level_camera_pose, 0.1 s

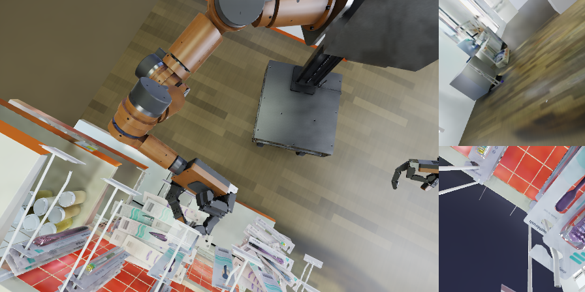R -76 572 -127, -38 -16 -91, -92 14 36, 13, tips -97 -81 141, -95 -108 136, -56 -106 134, -37 -90 44, -19 -109 35. L 895 943 -19, 9 52 -85, -99 13 -3, 85, tips -94 67 155, -128 156 153, -104 176 151, -37 91 42, -19 109 35. Base. Head -29 29. Camera 1605, 0 98 18, 100 0 0
R481643218462484409408514536013t500500500i500500500m500500500r500500500l500500500 L724736245509552415401513497085t500500500i500500500m500500500r500500500l500500500 B500500500 E500500

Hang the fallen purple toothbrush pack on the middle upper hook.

R481643217462484409408515536010r500500499l500500499 Ll500500501 E501500
